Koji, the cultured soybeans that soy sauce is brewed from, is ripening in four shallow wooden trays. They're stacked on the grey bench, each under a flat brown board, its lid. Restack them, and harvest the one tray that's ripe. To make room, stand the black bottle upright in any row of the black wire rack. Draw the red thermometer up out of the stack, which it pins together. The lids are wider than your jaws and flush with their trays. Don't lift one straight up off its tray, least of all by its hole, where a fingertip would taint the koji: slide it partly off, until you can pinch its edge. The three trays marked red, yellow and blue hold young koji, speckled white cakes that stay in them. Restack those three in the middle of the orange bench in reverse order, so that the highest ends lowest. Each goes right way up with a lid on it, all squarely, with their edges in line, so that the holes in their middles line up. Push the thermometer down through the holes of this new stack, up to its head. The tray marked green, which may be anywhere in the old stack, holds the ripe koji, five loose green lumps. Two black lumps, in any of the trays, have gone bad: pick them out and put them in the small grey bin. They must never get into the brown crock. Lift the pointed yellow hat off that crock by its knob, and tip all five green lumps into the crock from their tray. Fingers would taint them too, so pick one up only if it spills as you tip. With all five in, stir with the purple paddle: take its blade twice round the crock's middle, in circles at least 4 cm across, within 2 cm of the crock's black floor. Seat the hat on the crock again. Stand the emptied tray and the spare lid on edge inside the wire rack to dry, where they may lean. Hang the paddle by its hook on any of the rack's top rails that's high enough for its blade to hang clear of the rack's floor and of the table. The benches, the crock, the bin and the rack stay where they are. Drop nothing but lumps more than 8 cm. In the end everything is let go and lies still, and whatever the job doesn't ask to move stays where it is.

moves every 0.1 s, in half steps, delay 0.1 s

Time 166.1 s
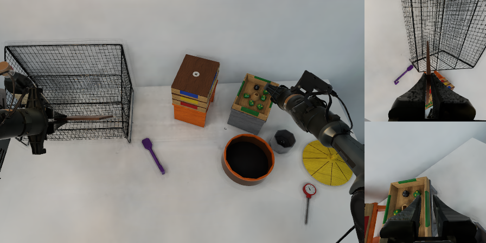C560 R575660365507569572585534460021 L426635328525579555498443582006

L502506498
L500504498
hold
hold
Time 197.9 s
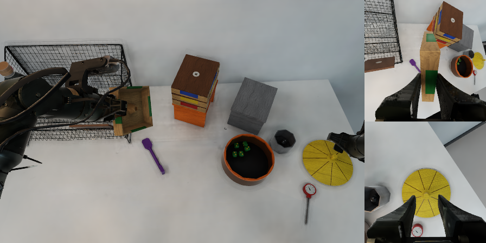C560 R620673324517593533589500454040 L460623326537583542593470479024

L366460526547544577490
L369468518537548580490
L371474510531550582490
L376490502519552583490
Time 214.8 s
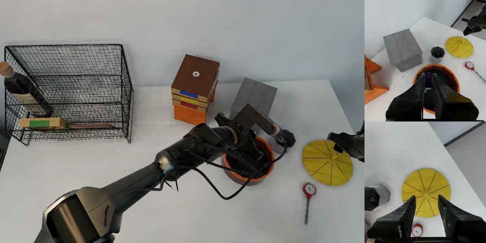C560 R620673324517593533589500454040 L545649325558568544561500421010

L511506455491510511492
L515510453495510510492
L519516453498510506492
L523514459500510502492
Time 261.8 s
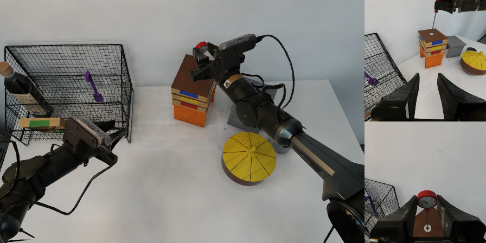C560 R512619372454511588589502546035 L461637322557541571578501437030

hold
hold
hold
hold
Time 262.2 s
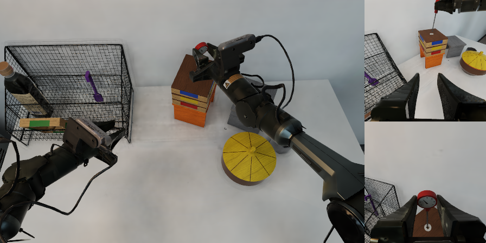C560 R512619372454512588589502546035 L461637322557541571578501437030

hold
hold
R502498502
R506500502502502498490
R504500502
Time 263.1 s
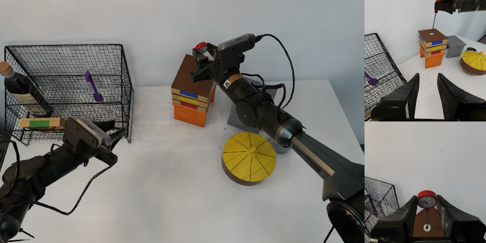C560 R512619372454512588589500546035 L461637322557541571578501437030

hold
R500504502
R498508502
R498512502498500500490
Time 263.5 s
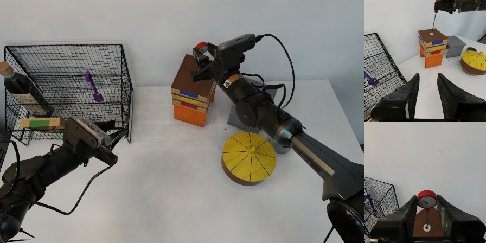C560 R512619372454511588589500546035 L461637322557541571578501437030

R496518504
R494524504496498498490
R492528504494498498490
R492534505494498498490
R492540507492500496490
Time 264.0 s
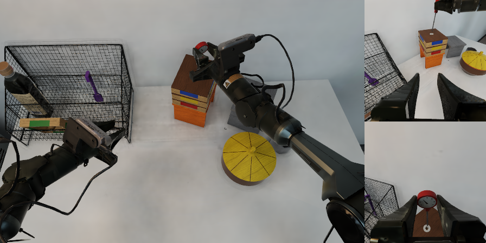C560 R512619373454511588589500546035 L461637322557541571578501437030

R492542507492500496490
R494542508492498496490
R496538504492500496490
R496536502492500498490
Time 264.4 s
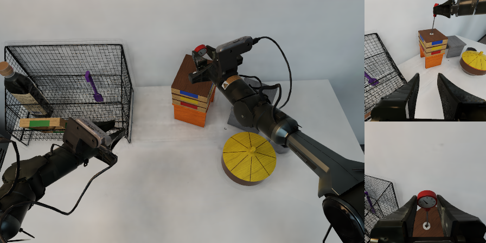C560 R512623374455514588589501546035 L461637322557541571578501437030

R496532500494498496490
R496530500494498498490
R496530500494498498490
R496526502494500498490
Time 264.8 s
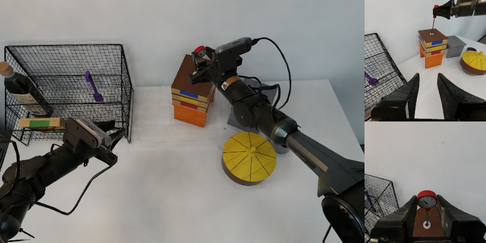C560 R512624373454514588589501546035 L461637322557541571578501437030

R496526502
R496526502
R498522500
R498514500
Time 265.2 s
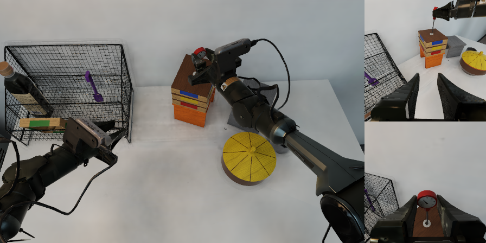C560 R511626374455516588589500546035 L461637322557541571578501437030

R500508500
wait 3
R498506500
R498510502
R498512502498500498490
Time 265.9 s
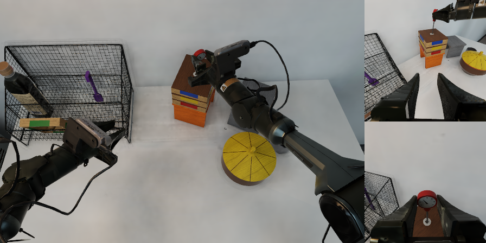C560 R512627374455517588589500546035 L461637322557541571578501437030

R498512504
R498510504498500498490
R498512504
R498518504496500498490
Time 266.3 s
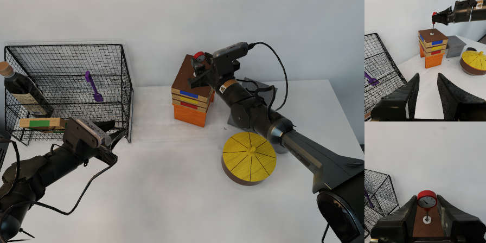C560 R511630374455519587589500546035 L461637322557541571578501437030

R498524506
R496530506496498498490
R496530506494498498490
R496528506
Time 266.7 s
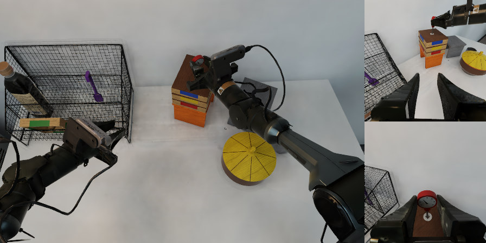C560 R511634375455522587589500546035 L461637322557541571578501437030

R496524506496500498490
R496524506496500498490
R498524506496500498490
R498522506
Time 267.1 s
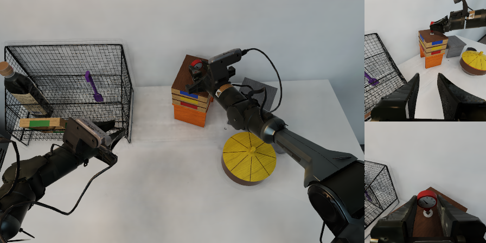C560 R510639375455525586589500546035 L461637322557541571578501437030

R498520504496500498490
R498510502
hold
hold
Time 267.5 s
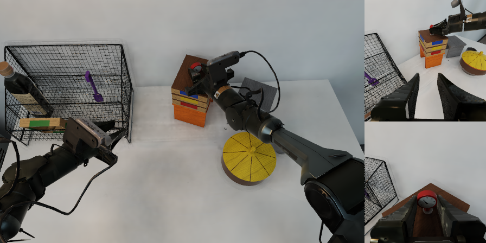C560 R510642376455527585589500546035 L461637322557541571578501437030

hold
R500502502500500500522
R500502502500500500522
R500500502500500500518
hold
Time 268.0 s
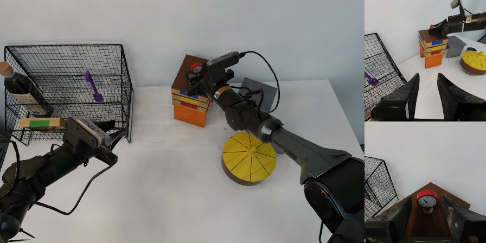C560 R510643376456527585589500546055 L461637322557541571578501437030

R500494500
R500494500
R500494502
R500494500
R500494500
R500496500
R500496500
R500496500
R500496500
R500496500
R500496500
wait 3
R505476490504500502500
R509456481506500504500
R520456461
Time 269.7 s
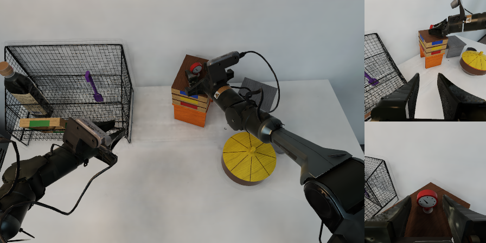C560 R510641376455527585589500546056 L461637322557541571578501437030

R527468446500500500500
R536472430
R541468420
R543464416494500496500
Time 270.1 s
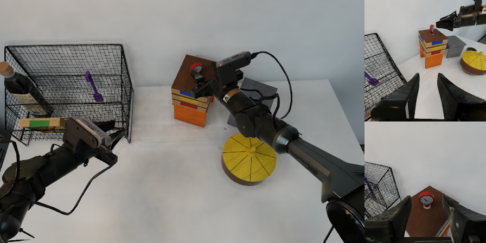C560 R516632365455523586589500546056 L461637322557541571578501437030

R543464416492500494500
R530482444492500494500
R514502469494498496500
R503514486494498496500
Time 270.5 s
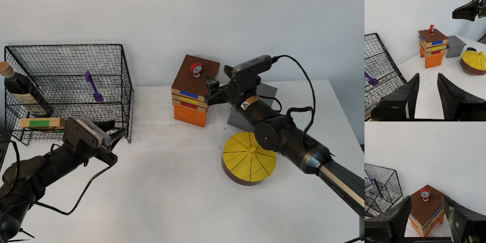C560 R521624356456524587589501545056 L461637322557541571578501437030

R501520490494498496500
R500516492496498496500
R500514492496498496500
R500510494
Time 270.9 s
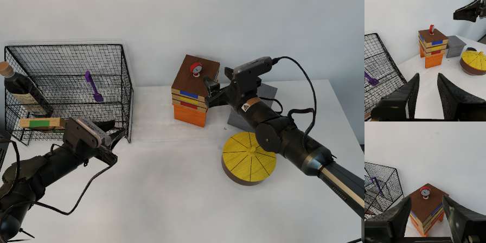C560 R521626356456526586589501545056 L461637322557541571578501437030

R500506496
hold
hold
hold
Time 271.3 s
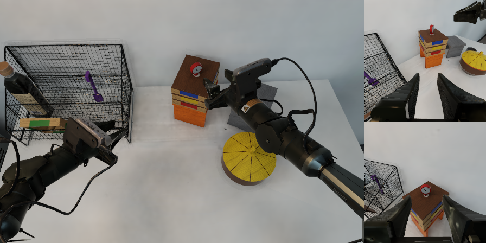C560 R521627355456527586589500546056 L461637322557541571578501437030

hold
hold
hold
hold
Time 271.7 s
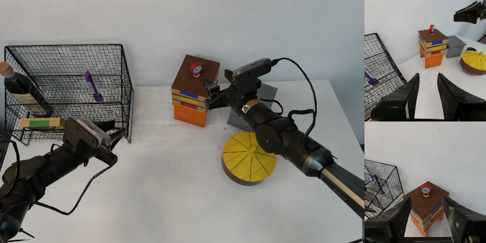C560 R521627355456527586589500546056 L461637322557541571578501437030

hold
hold
hold
hold
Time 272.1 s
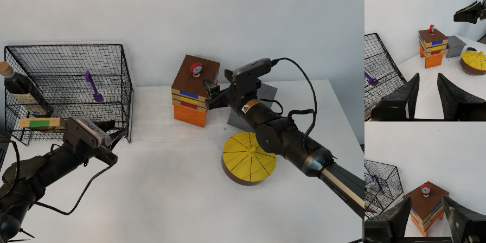C560 R521627355456527586589500546056 L461637322557541571578501437030

hold
hold
hold
hold
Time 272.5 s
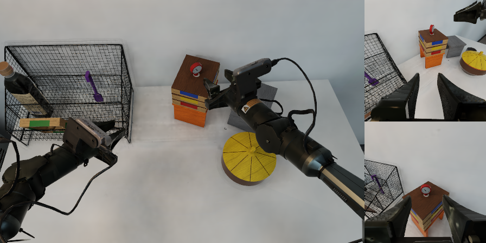C560 R521627355456527586589500546056 L461637322557541571578501437030

done
